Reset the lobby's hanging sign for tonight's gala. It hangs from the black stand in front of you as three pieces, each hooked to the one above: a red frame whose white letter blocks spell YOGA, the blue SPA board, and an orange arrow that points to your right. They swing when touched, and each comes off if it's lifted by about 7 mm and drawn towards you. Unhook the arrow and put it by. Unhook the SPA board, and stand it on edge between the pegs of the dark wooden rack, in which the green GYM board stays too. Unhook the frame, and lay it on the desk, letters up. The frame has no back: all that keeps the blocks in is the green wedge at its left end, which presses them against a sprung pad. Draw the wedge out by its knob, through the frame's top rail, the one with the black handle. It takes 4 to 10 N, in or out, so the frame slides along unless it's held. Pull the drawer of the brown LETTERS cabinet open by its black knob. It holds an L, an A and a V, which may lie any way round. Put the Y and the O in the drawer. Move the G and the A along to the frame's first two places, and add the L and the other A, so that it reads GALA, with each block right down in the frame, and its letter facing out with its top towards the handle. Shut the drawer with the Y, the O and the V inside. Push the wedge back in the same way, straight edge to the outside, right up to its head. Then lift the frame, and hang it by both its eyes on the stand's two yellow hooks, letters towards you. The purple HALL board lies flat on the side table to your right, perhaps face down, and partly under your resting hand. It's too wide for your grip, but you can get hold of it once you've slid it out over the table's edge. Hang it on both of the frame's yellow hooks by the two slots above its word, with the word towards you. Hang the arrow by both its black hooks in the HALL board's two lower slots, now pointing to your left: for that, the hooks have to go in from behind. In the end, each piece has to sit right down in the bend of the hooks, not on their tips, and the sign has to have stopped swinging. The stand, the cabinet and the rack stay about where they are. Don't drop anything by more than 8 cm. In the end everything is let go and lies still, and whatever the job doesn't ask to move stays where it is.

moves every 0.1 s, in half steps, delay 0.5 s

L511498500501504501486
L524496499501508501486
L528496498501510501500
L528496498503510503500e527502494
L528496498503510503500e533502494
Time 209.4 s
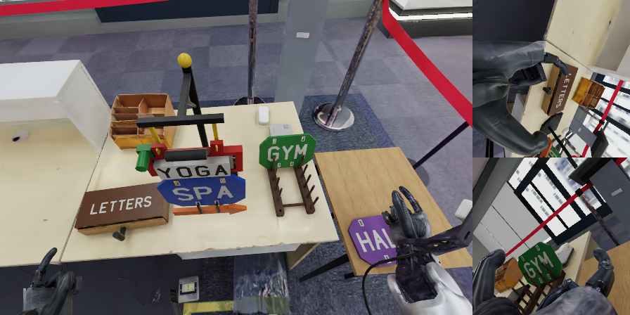C555 R596624310458484589565563542104e583606205 L403622268541478589577456454104e411602165

L531500495500508497500
L530498497501510499500
L518498499501506501500
L516498499501506501486
L524498499501508501486e519500496
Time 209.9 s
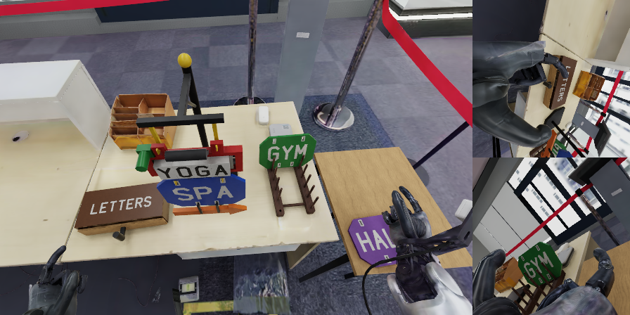C555 R596624310458484589565563542104e583606205 L409620268548477585574460447090e412602164

L528496498503510503500e523502498
L530498497503510500500
L528498498501510501500
L528498498501510501500
L528496498501510501500
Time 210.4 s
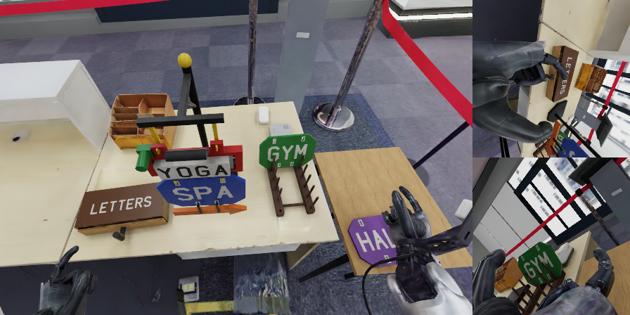C555 R596624310458484589565563542104e583606205 L415620267554476581571460441080e414602164

L518496499501506501500e513500499
L517496501501506501486e516500499
L526498498501508501486
L530496497501510501500
L528494498503510500500
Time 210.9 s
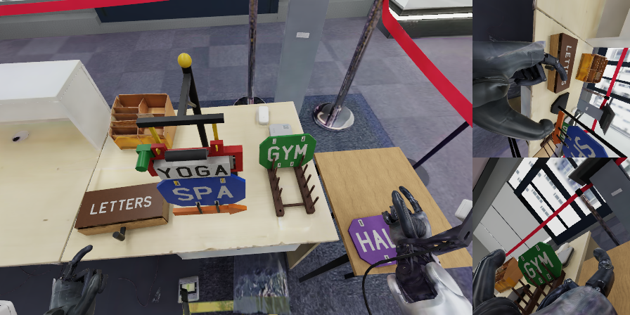C555 R596624310458484589565563542104e583606205 L423619267562476575565463434077e417602164

L527496500504510502500
L527496500503510503500
L528496501503510503500
L517496501501506501500
L517496501501506501486
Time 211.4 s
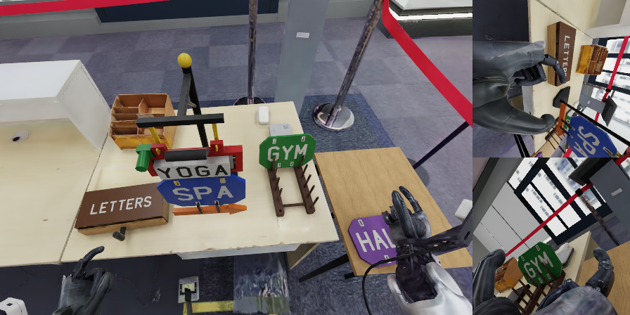C555 R596624310458484589565563542104e583606205 L429618267567476570561465429063e418602164

L524494499501510501486
L528494501503510503500e510502505
L528494501503510503500e511502503
L528494501503510500500
L528494501503510500500
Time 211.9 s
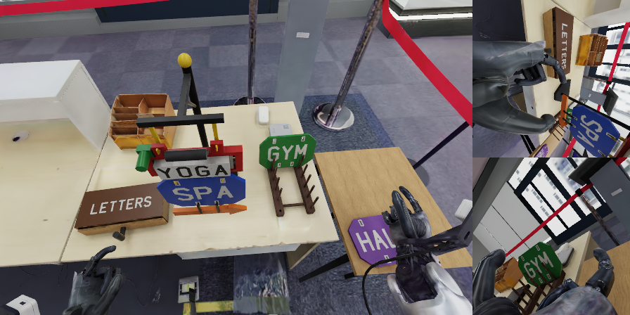C555 R596624310458484589565563542104e583606205 L435617267573475564556467424059e418602165

L528496501503510503500
L518498499501506501500
L517498501501506501492
L525496501501508501492
L528494501503510503500
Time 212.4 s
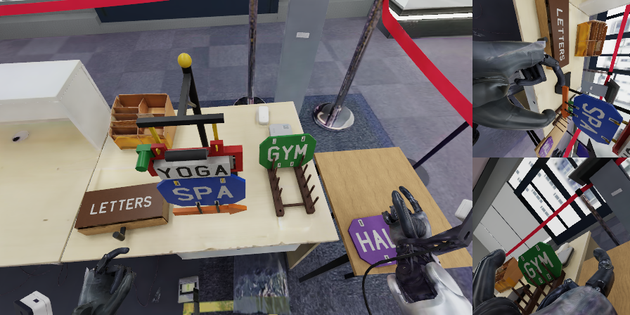C555 R596624310458484589565563542104e583606205 L442615267579475557549470418049e419603165

L528494501503510503500
L528496501501510501500
L527496500501510501500
L525496501504510502500
L517498501503508500500
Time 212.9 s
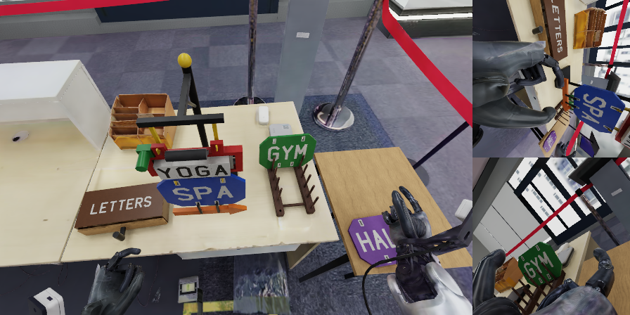C555 R596624310458484589565563542104e583606205 L448614266583476551544472415042e419603167

L515496502501506501500
L518498499501506501500
L518496499501506501500
L517496501501506501500
L515496502501506501500
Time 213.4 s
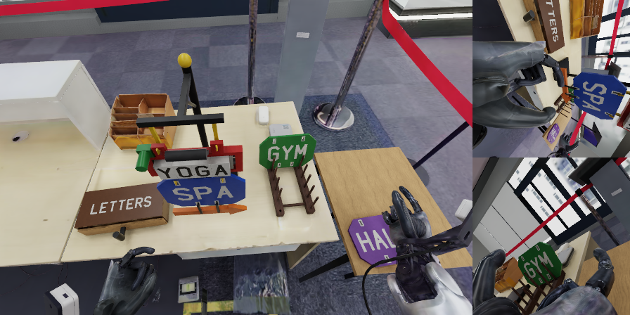C555 R596624310458484589565563542104e583606205 L455613266587476543537475411042e419604169

L513496502
L511498500501504501500
L511498500
L511498500501504501500
L511498500
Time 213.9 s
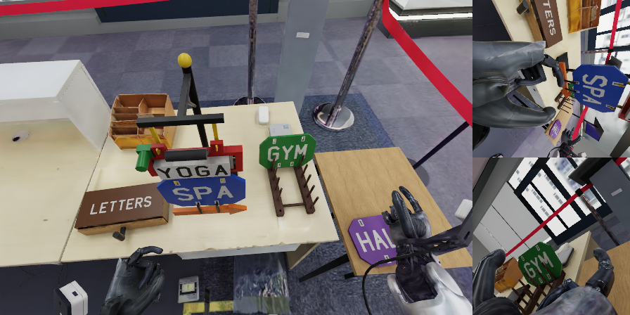C555 R596624310458484589565563542104e583606205 L459613266590477538532476409042e419604170

L511498500501504499500
L511498500501504499500
L510496502501504501500
L510498502
L510498499501504501500
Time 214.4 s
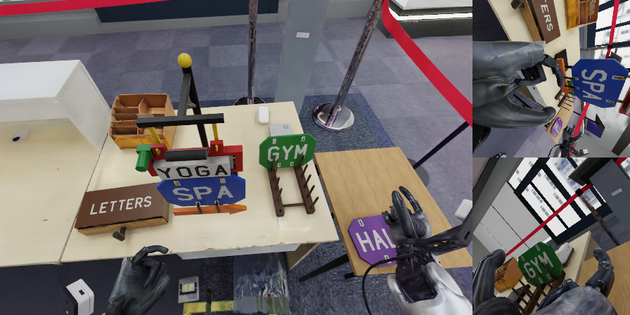C555 R596624310458484589565563542104e583606205 L462612266591477535530477407042e420604171

L510498499
L510498502500504500500
L510498502
L506498500
hold
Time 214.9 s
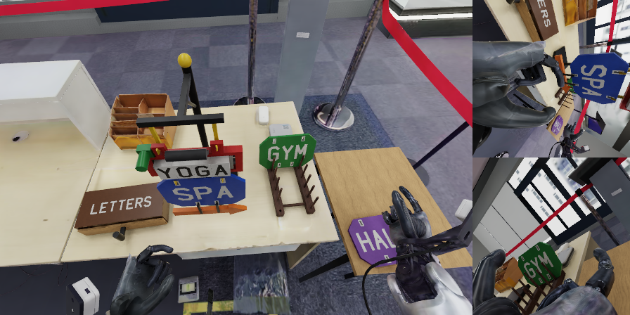C555 R596624310458484589565563542104e583606205 L464612266592478532527478406041e420605172

hold
hold
R477500496500490489495
R455498493501478477495
R447500490501474475494
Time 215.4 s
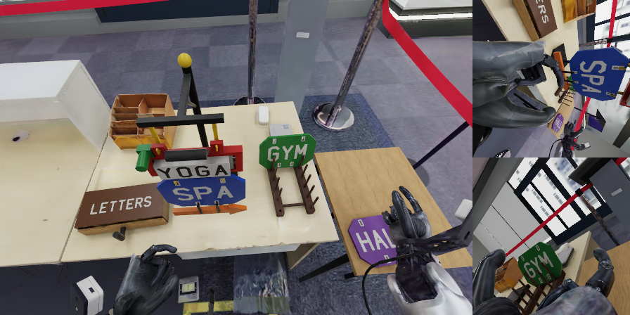C555 R596624310458484589565563542104e583606205 L466611266593478530525478406041e420605173

R447500490500476473500
R447500490500476473494
R447500490501474475500
R445500491501474475494
R445498491500476473500
R445498491500474473494
R445500491501474475495
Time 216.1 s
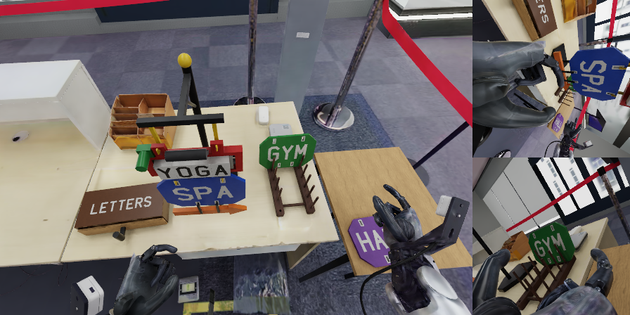C555 R584624308440494579567550555094e586605203 L466611266593478530525478406041e420605173

R445498494501474475494
R444496495501476475500
R444494495502476473493
R442496494502474473494
R441496495501474475493
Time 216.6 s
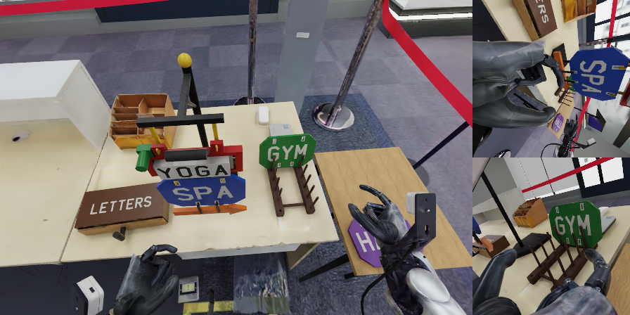C555 R569624305423511563563533570082e591604203 L466611266593478530525478406041e420605173

R439496496501476475495
R438494498501474475493
R436494496501474475494
R436492499502476473492
R434494499502474473494
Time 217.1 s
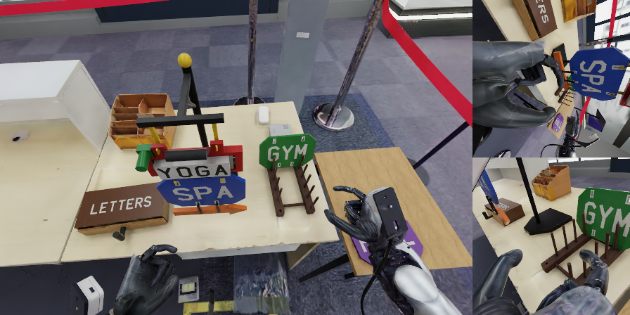C555 R554624303416531544551519584069e595602206 L466611266593478530525478406041e420605173

R432492500502474476491
R428492502502476476494
R455492501503486486500
R455492501502484487500
R439498499499478479500
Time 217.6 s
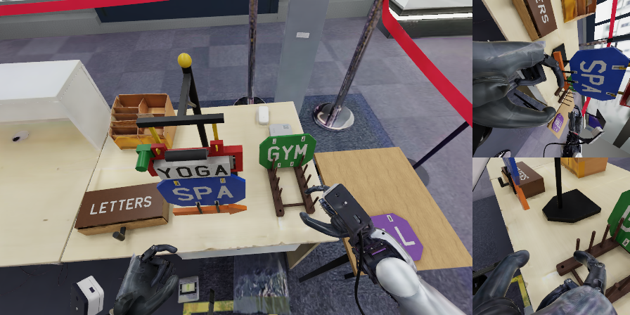C555 R537624302418552524533509594054e595600213 L466611266593478530525478406041e420605173

R455494504503486486500
R456492506503488489495
R449500501501484483495
R448494502502484485500
R472494505500492492500
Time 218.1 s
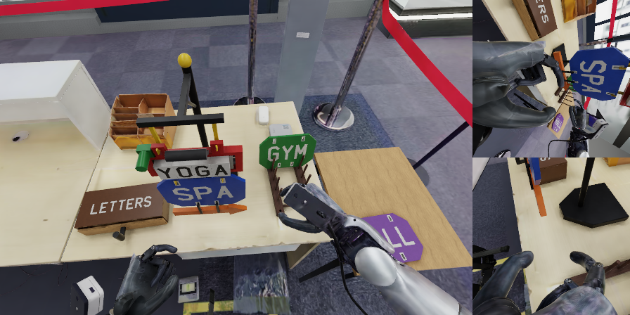C555 R523624301426566510516504599046e592599222 L466611266593478530525478406041e420605173

R476496503500492494500
R474500502500492492500
R473496500502492493500
R479496501500494494500
R482498501500496494500
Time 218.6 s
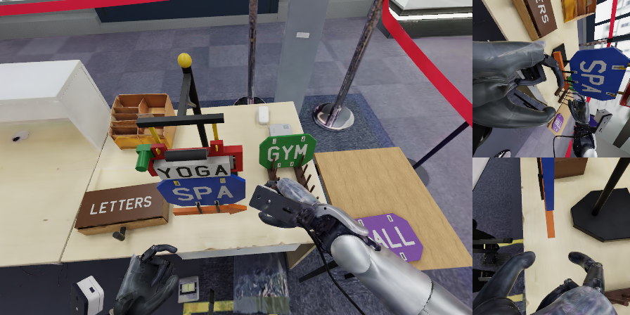C555 R511623301434575502504501600041e586597230 L466611266593478530525478406041e420605173

R484498501502496496500
R487500501502496496500
R487500501502496496500
R487498501500496497500
R490498501500496497500
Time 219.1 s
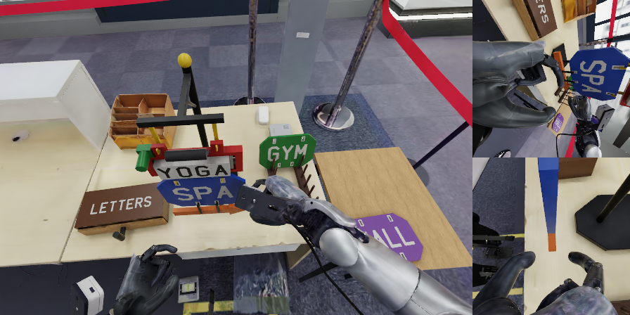C555 R505623302439579498498501600041e583596233 L466611266593478530525478406041e420605173

R493500501
hold
hold
hold
hold
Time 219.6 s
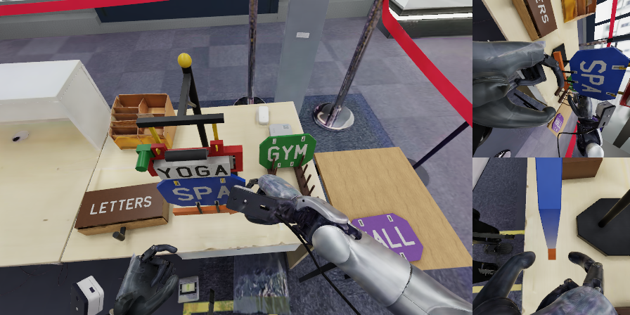C555 R502623302442581496494501600041e581595235 L466611266593478530525478406041e420605173

R489514500
R479528498
R473534495
R473536495
R483522497
R492510497
R496508498
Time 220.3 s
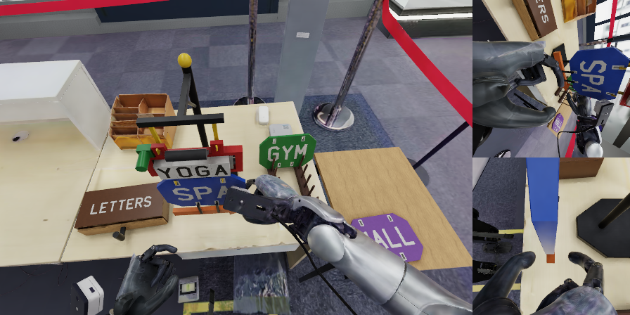C555 R501625302442582496494500600041e579595236 L466611266593478530525478406041e420605173

R496506498499500499460
R497502497499500499460
R499502499500500500492
R500502497500500500493
R501502499499500501493
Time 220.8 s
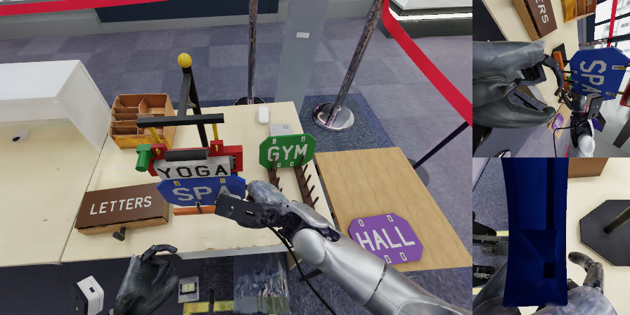C555 R496631302442582496494500600041e574596236 L466611266593478530525478406041e420605173

R501492499
R501484499
R502488493
R503496486
R503502483
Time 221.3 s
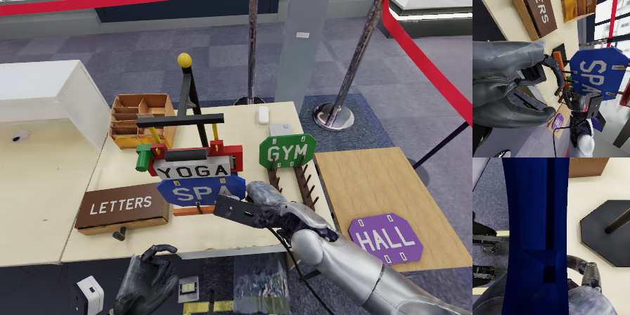C555 R496631301442582496494501600010e573596236 L466611266593478530525478406041e420605173

R503502489
R502502490
R503502489
R502502487
R502502487
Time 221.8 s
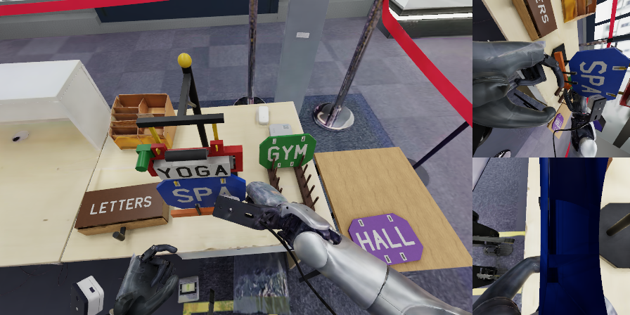C555 R496629299442581495493501600010e575596235 L466611266593478530525478406041e420605173

R503502489
R503502494
R503502497
hold
hold
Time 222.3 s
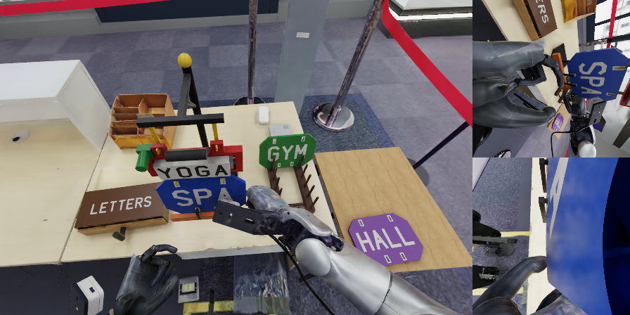C555 R496629297442581495494501600010e576597233 L466611266593478530525478406041e420605173

hold
hold
hold
hold
hold
